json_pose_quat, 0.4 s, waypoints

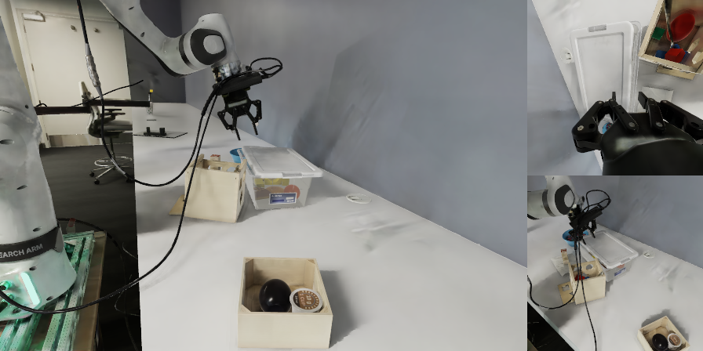R 549 177 199, 29 -6 -95, -93 21 -30, 54. Camera 225 -662 366, 40 86 -32, 91 -41 3
{"arm": {"position": [0.549, 0.177, 0.199], "rotation": [0.097, -0.617, 0.773, -0.116], "gripper": 0.054}}

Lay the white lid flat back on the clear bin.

{"arm": {"position": [0.548, 0.176, 0.207], "rotation": [0.096, -0.618, 0.772, -0.115], "gripper": 0.053}}
